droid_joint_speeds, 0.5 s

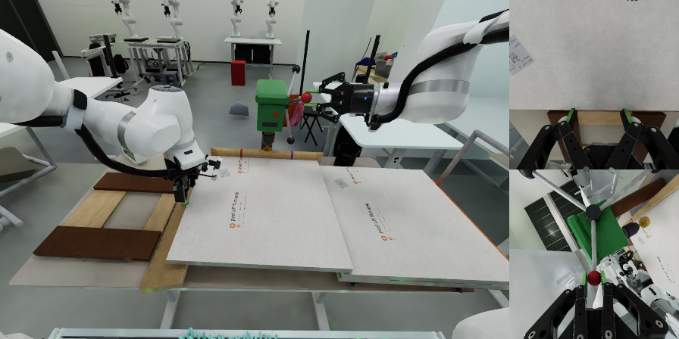R joints 7 -16 -2 -134 97 116 -5, 540 -158 360, 36 92 -14, -39 2 -92, 33. L joints -29 -6 2 -139 2 133 67, 426 203 71, 0 1 -100, -100 4 0, 82. Camera -72 8 576, 79 -3 -62, -1 -100 3

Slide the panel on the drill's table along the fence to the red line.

[0.00, 0.00, 0.00, 0.00, 0.00, 0.00, 0.00, 1.00, -0.09, 0.16, -0.10, 0.19, -0.01, -0.03, -0.19, 0.00]
